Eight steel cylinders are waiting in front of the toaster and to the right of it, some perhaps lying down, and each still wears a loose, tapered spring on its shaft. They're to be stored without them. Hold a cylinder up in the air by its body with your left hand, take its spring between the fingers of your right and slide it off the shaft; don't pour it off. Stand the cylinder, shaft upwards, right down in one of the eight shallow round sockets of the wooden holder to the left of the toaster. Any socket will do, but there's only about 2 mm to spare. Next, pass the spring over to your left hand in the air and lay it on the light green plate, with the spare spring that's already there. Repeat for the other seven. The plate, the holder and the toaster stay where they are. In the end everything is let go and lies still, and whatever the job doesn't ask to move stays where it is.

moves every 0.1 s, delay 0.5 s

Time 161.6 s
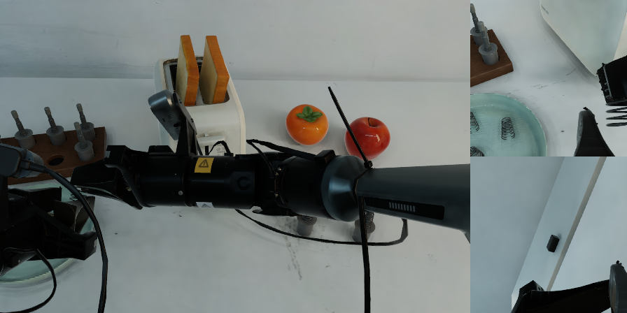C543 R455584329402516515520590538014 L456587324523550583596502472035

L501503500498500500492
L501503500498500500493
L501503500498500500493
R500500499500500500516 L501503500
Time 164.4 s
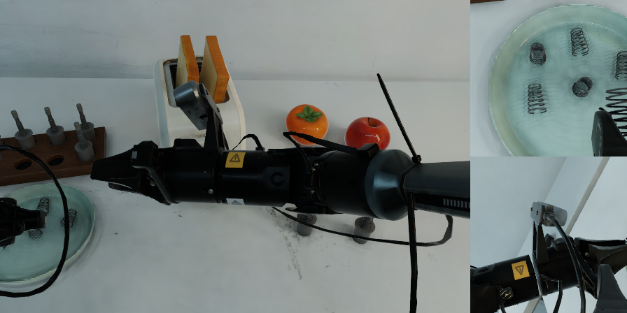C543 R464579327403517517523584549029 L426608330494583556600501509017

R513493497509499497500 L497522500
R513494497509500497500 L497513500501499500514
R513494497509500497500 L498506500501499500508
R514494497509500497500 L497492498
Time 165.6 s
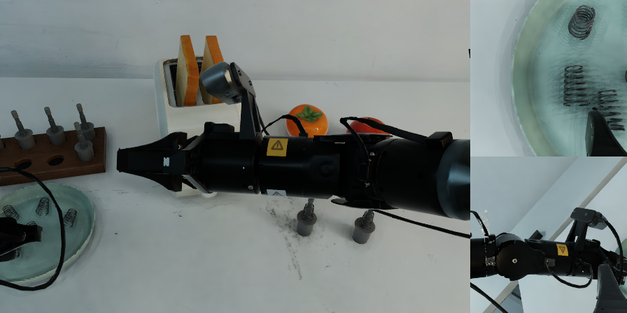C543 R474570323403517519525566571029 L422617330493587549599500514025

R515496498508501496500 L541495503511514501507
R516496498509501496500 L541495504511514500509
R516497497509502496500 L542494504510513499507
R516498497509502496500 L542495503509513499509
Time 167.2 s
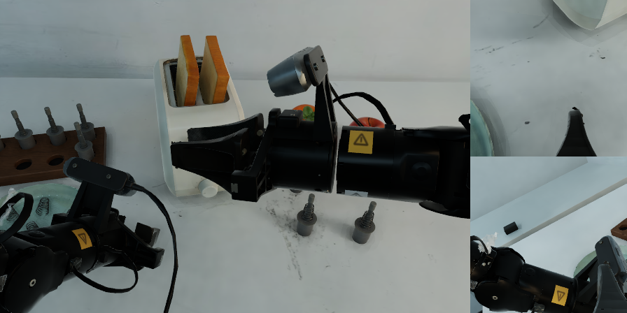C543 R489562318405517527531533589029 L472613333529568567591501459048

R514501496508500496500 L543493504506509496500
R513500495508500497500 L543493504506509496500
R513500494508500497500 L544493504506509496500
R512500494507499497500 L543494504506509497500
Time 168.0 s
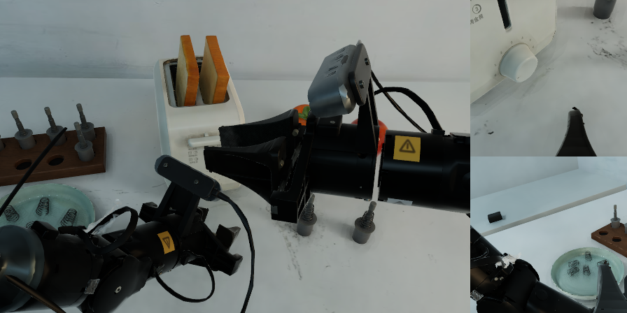C543 R497560316407518531534514593029 L501611335548558565580501440048

R505502497503499499500 L521497502503504498500
R505502497 L517498503503503498500
R505502497502500499500 L514498503503503499500
R505501498 L512499503503502499500
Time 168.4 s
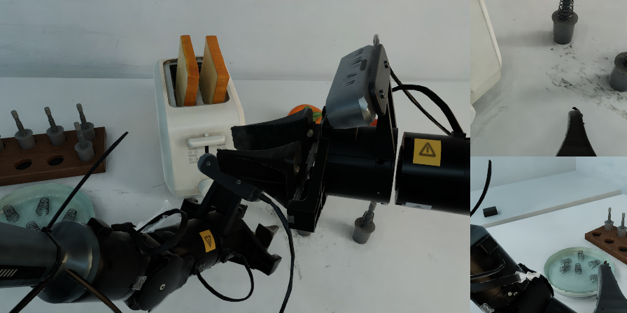C543 R499560315407518532533507594029 L513611336555555563575501434048

R505501498501500499500 L511499503502502499500
R504501499 L511498503502502499500
R504502499501500499500 L510498503502502499500
R504502498 L509498503
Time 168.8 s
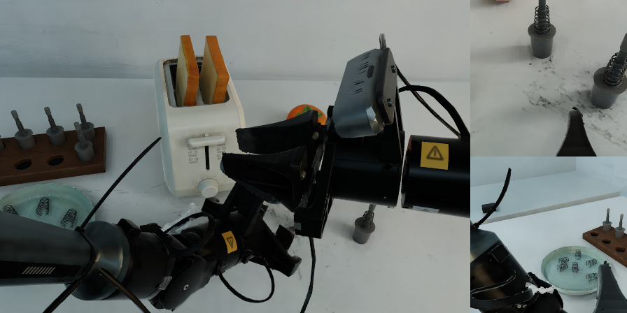C543 R500560314407518532533504594029 L519612337557553562573501432048

R504503499 L506498502
R503502499 L504498501
R502502499 L502498500
R501501498 L501498500
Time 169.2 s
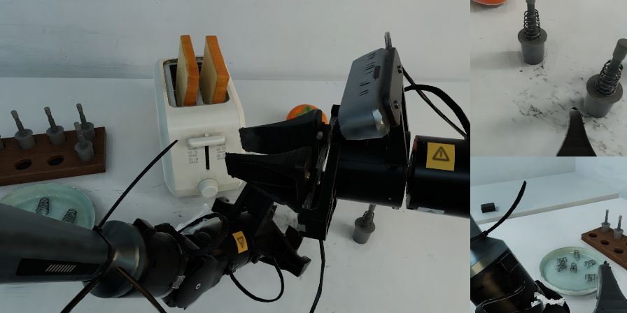C543 R501559314407518532533502594029 L522613337558552562572501431048

R501501498 L501497500
L501497500
L501497500
L501498500
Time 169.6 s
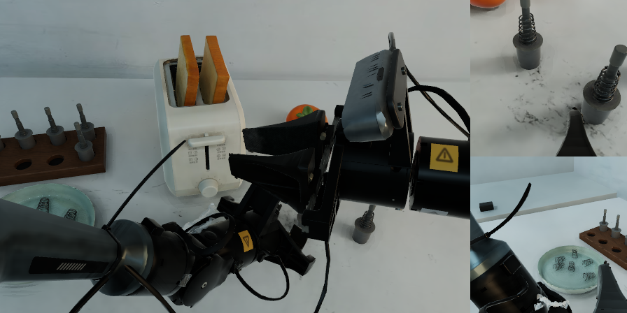C543 R502560314407518533533502594029 L523613338559552562572501431048

L501498500
hold
hold
hold
L506506506
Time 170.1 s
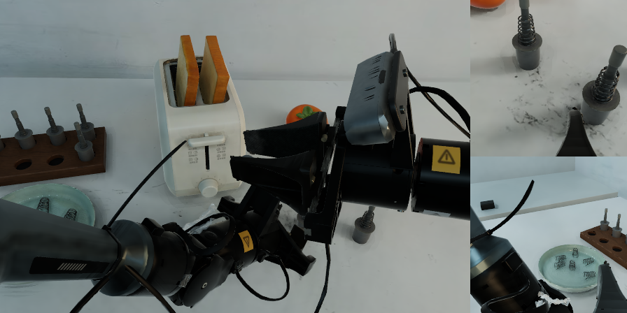C543 R502560313407518532533501594029 L523613338559552562572502430048

L511513512
L517520517
L519523519
L516519517
L512514513
L507508508
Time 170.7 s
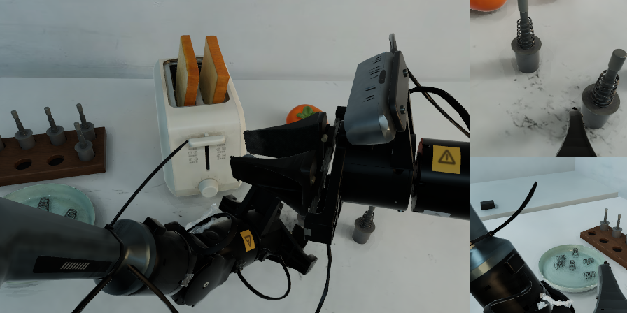C543 R502560313407518532533501594029 L525614339559551562571502430048

L504505504
L501503502500500500460
L500502501500500500460
L500502501500500500467
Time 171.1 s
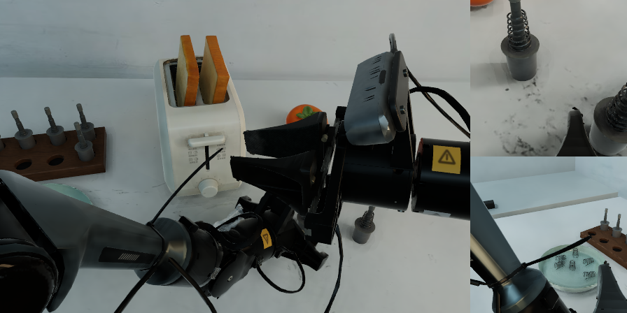C543 R502560313407518532533501594029 L530621345559551562571502430048

L500502501500500500476
L500501501500500500476
L500501501500500500476
L496494500500499500490
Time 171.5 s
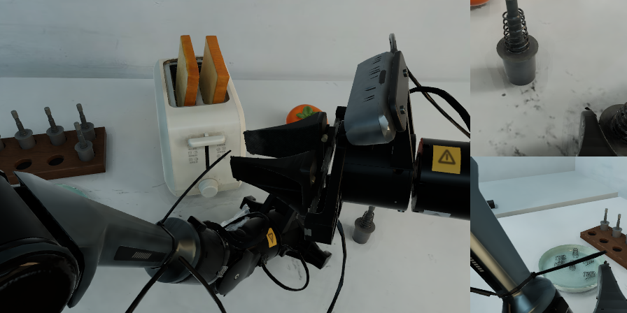C543 R502560313407518532533501594029 L531622346559551562571502430025

L492486499
L484479493500498500490
L476473488
L470470486501497499490
L468470485501497498490
L466474484501496498490
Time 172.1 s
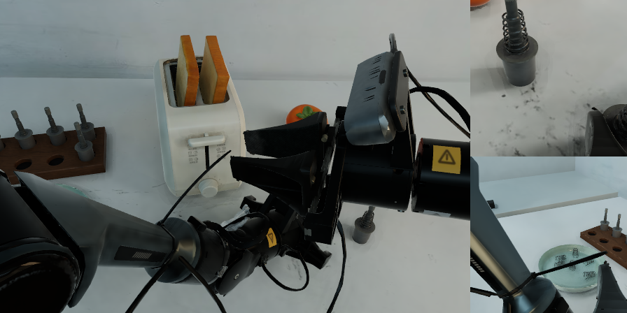C543 R502560313407518532533501594029 L530621345559552562571502430025

L466477483502496498490
L466478483502496498490
L466478483502496497490
L466477483502496497490
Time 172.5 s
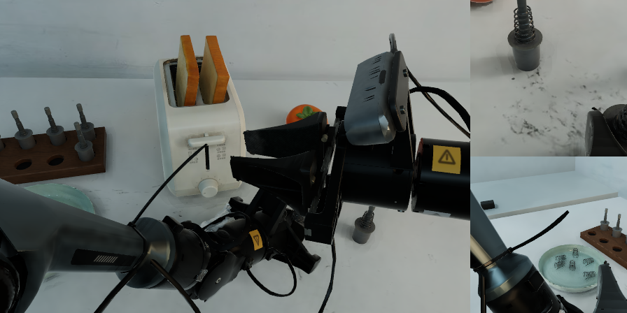C543 R502560313407518532533501594029 L523616340558553562572502430025

L466477483503496497490
L467476483503496498490
L468476482503496498490
R497507500500498499500 L468476483502496498490
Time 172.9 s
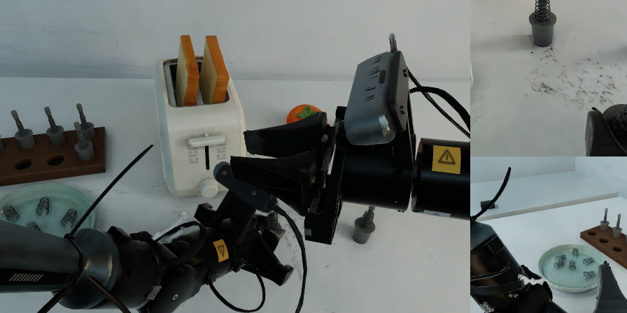C543 R502560313407518532533501594029 L513612333556554563573502432025

R495513500500496499500 L466477483501495498490
R491523501500493498500 L465479483500495498490
R488532502500492498500 L465479482501495499490
R486535502500491498500 L466480482501495499490
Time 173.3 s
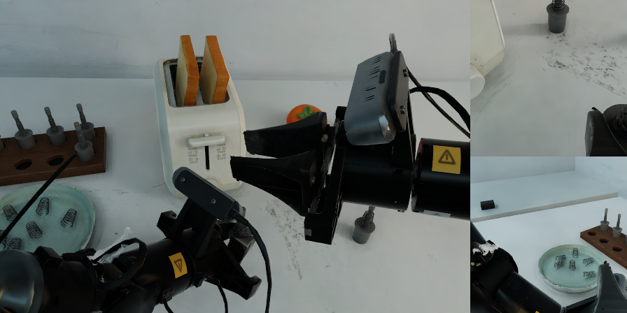C543 R502560313407518532533501594029 L503606326555553565575503434025

R486534501500491499500 L468481482501495499490
R490522501500494500500 L478486488500496499490
R491519500500494501500 L488492494
R490517499500494502500 L494495498
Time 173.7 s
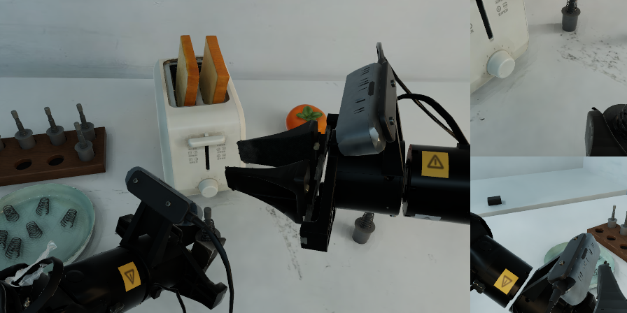C543 R500565313406520526527501596029 L492600320552552568578502438025

R490518499500494502500 L496496500
R492513500500496502500 L496496500
R493510501501497502500 L496495500
R493508502501497502500 L497496500
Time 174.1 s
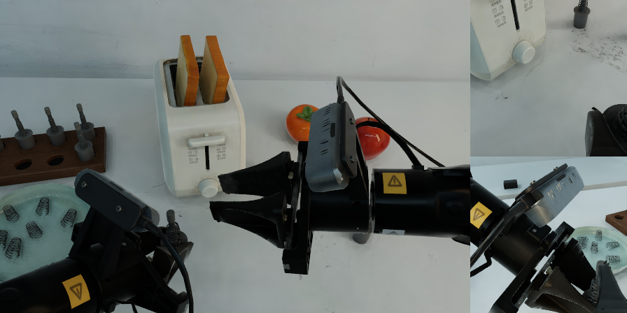C543 R496575312404522518518501598029 L485596316550552569580502440025

R494508502501497502500 L498498500
R494507502501498502500
R494505502501498502500
R494505503502498502500
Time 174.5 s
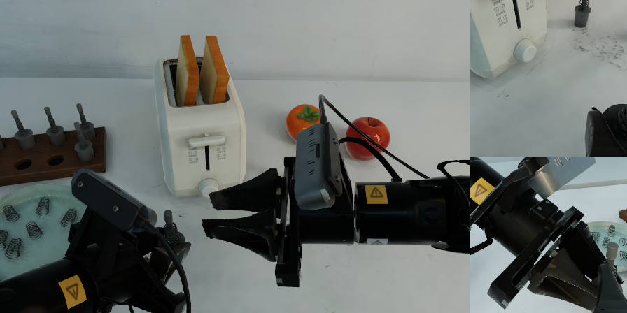C543 R494580312403521512513502599029 L485595316550552570581502441025

R494505503501498502500
R495502503
R496499503
R496497502
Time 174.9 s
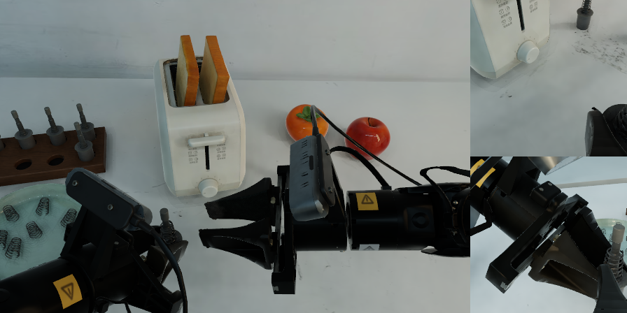C543 R493584312403520510510502599029 L484595316550551570581502441025

R496497503
R497498502
R498499500
hold
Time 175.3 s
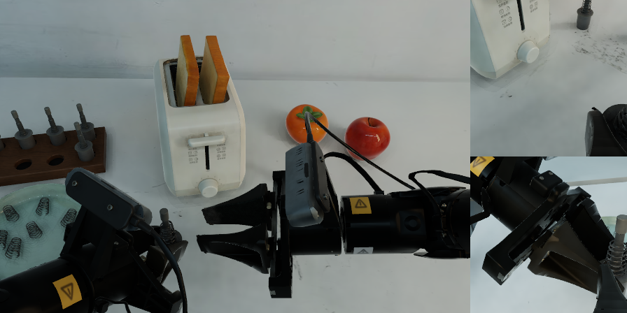C543 R493585312402520508509503600029 L484595316550551570581502441025

hold
hold
hold
hold
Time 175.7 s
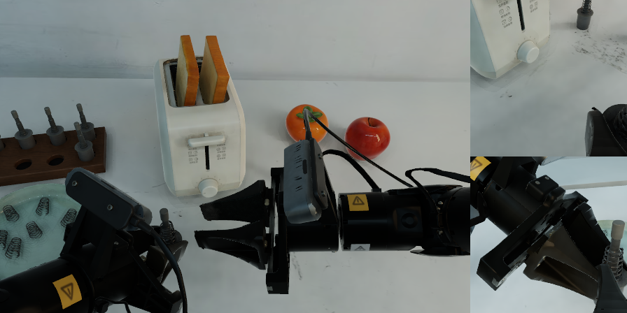C543 R492585312402519508509502600029 L484595316550551570581502441025

R492502501
R485503502
R478504503
R475506505
R478507506
R483507505
R491506504500502498481
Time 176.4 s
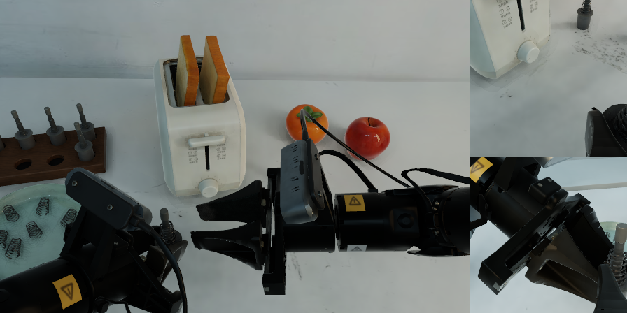C543 R490585312402518507507502600029 L484595316550551570581502441025

R497504504500502498481
R500504503500501498490
R500503501
R500503501
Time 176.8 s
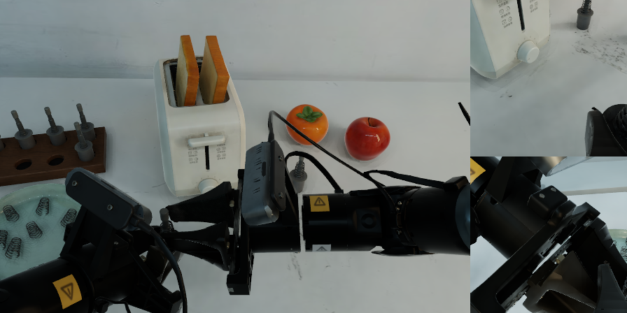C543 R481586312402517507507502600025 L484595316550551570581502441025

R500503501
R501497500500500499506
R501490499
R501481499
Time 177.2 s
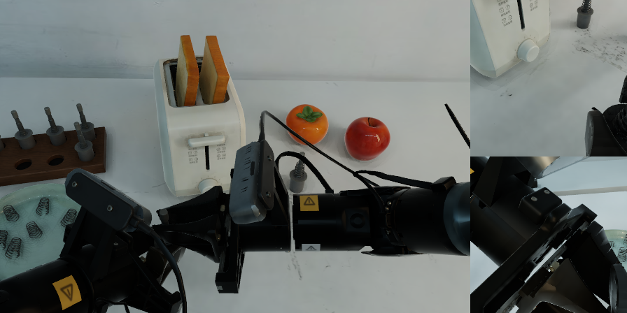C543 R481586313402517508508502600014 L484595316550551570581502441025

R501472498
R501466498
R501464498
R502465500
R502467502500501499500
R500479502497502499500 L494500505500498500490
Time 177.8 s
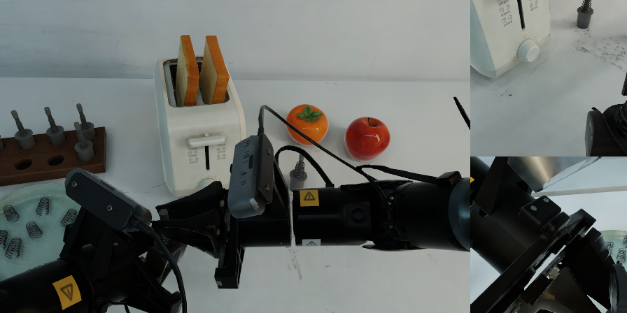C543 R481582313402518508508502600014 L484595316550551570581502441025

R498490503494502500500 L488500509500495500490
R496499503490503501500 L477501513500491500490
R494503504488504502500 L469503515499489501490
R492506506486505502500 L464506516498487501490
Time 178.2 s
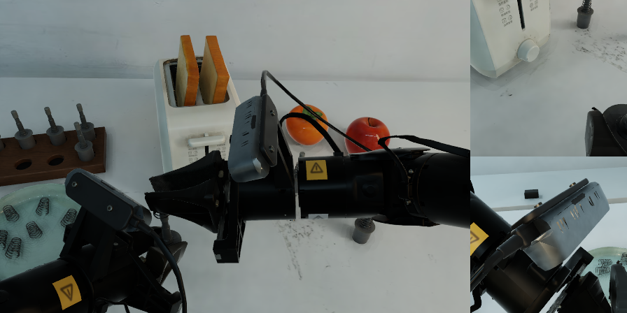C543 R481571313402518507508501600014 L484595316550551570581502441025

R492507509484506503500 L463509514497487501490
R492507510483506503500 L465512517497487501490
R492507510482506503500 L468515521496488502490
R492508509482505504500 L470516526496488502490
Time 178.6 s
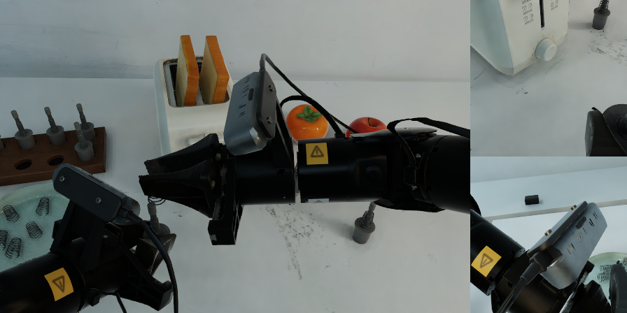C543 R479569314402518508510509599014 L478595320543551574586502449025

R492508509482505504500 L473513530497489502490
R492509509483505504500 L474510532498490501490
R493509509483505503500 L474510533498490501490
R493510509483505503500 L473510533497490501490
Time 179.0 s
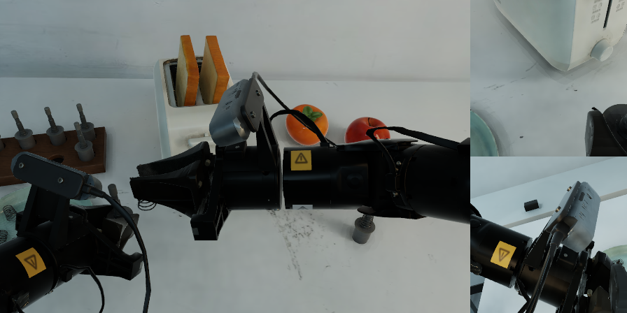C543 R476572316402517510515526595014 L466597326531553579593501463025

R494511509483505503500 L473510532497491501490
R493513509483505504500 L473510531497491501490
R493513509483505504500 L473512530497491500490
R492512510483505504500 L473512530496492501490
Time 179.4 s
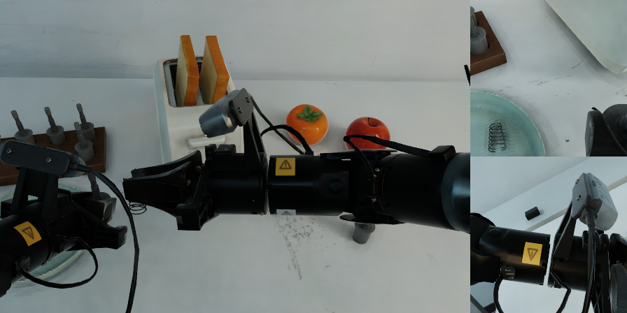C543 R474575318402516512518544588014 L456600336519555581597502476025

R492511509483505504500 L473512530496492501490
R490510509483505504500 L473510530496493501490
R489511509483505504500 L473510530496493500490
R488511510483506504500 L473511530496493500490
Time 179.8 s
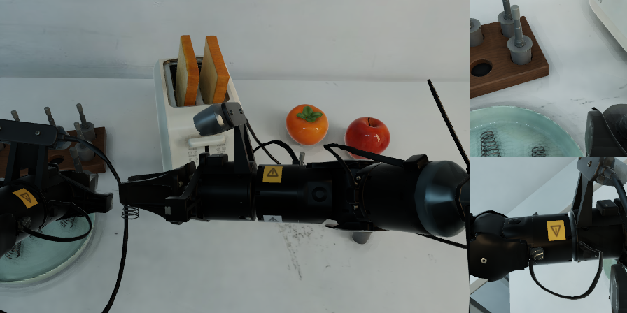C543 R471580320402516514521560577014 L447601347510556582599502486025

R488512510483506503500 L474511530496494500490
R492507508488505502500 L484510519496496500490
R494506507490504502500 L486512517496497500490
R494505506491503502500 L487513516496497500490
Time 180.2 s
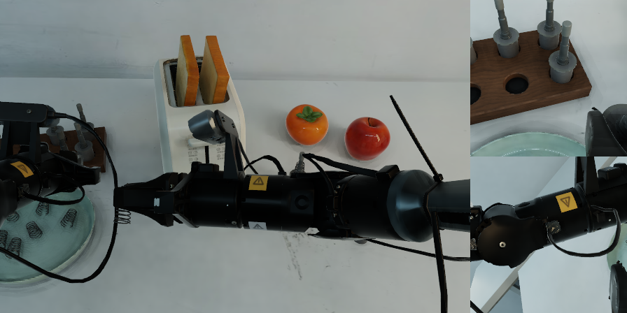C543 R468585322402516516522574563014 L438603358502557582600502496025

R494505506491503502500 L487513516497497500490
R495504505494503502500 L489511511497498500490
R496503504495503501500 L492511509
R497502504496502501500 L493512508497499500490
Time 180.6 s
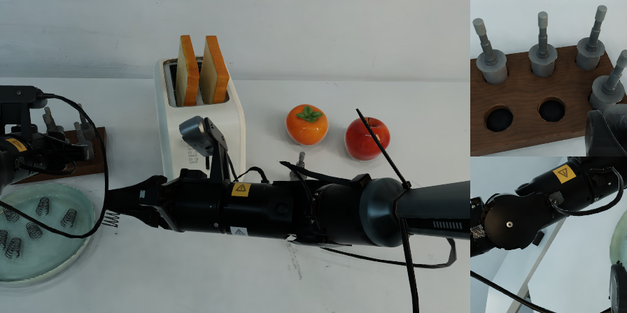C543 R465588324403516519523583550014 L431604367498559581600502502025

R497501504496502501500 L494512507
R498500504497502501500 L495512506
R498500503497502501500 L495511505498499500490
R498500503497502501500 L496510505
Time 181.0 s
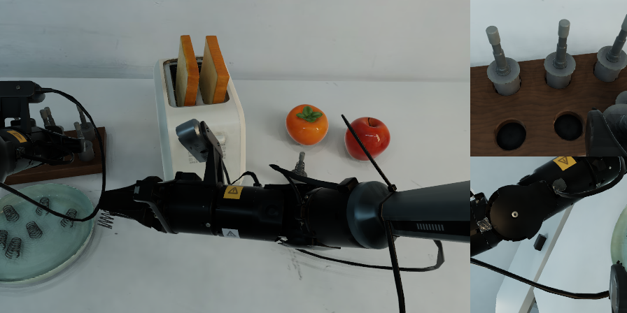C543 R463590325403516520523587543014 L427606372495560580600501505025

R498501503497502501500 L496510505
R499501503497502501500 L496508505
R499500502 L497506503
R500499502 L498505501
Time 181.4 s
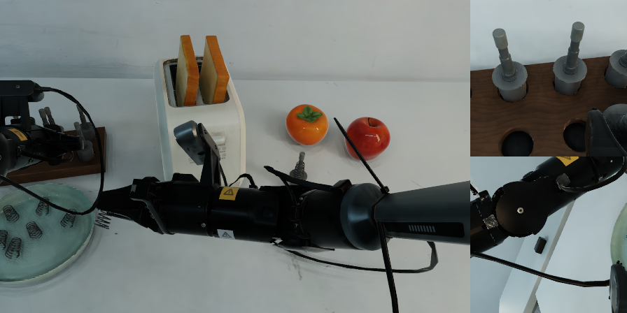C543 R462591326403516521523589540014 L426608375495560580600501506025

R500498502 L500505499
R500498502 L500506499
R500498502 L500506499
R500499501 L500506499
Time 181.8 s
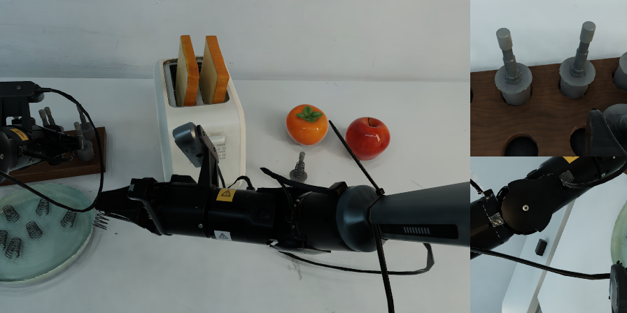C543 R461592326404516521523590537014 L424610376494560580600501506025

R500499501 L500505499
L500503499
hold
hold
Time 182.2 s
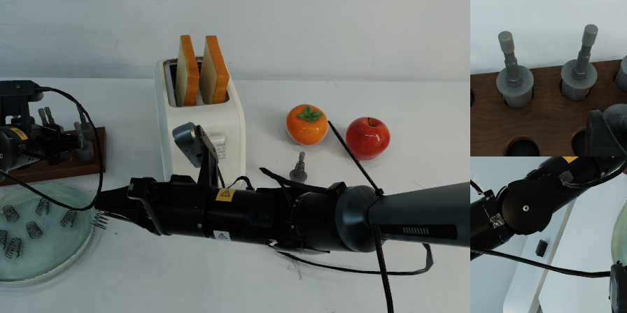C543 R461592327404516522523590537014 L424610376494560580600501506025

hold
L497505501
L494510503
L495509503
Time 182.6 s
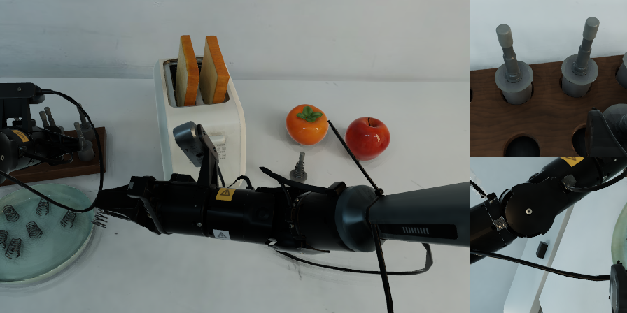C543 R461592327404516522523590536014 L424611376494561579600502506025

L496507503
L497505503502499500490
L498502503
L499503503
L500504503
